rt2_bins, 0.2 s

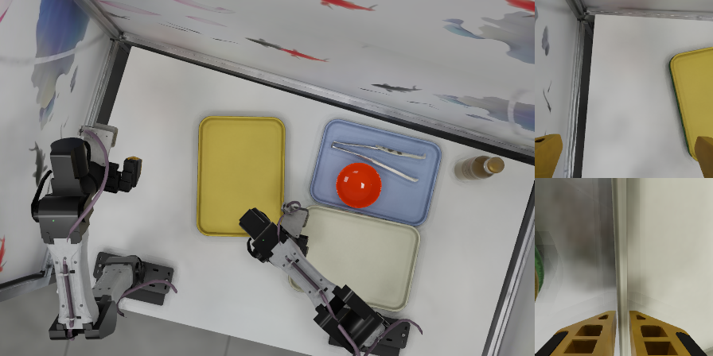R 159 -79 40, -2 -28 -96, 1 -96 28, 8. L 275 355 321, 49 0 -87, 0 -100 0, 94. Camera 255 1 1543, 4 2 -100, 22 -98 -1

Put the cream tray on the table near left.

0 128 128 128 128 127 129 255 128 128 128 128 128 128 0
